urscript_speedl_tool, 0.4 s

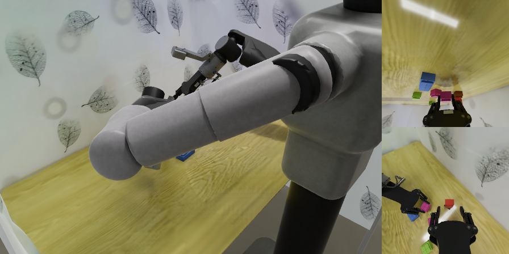R -52 514 966, -68 73 -12, -18 0 98, 58. L -55 587 860, 18 77 61, -96 1 27, 31. Camera 632, 0 54 84, 100 0 0

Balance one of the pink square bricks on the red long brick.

speedl(in_tool([-0.001, 0.005, -0.003, 0.00, -0.01, 0.00]), a=5) # right
rq_move(46) # right
speedl(in_tool([-0.003, 0.003, -0.004, 0.00, 0.00, 0.00]), a=5) # left
rq_move(161) # left
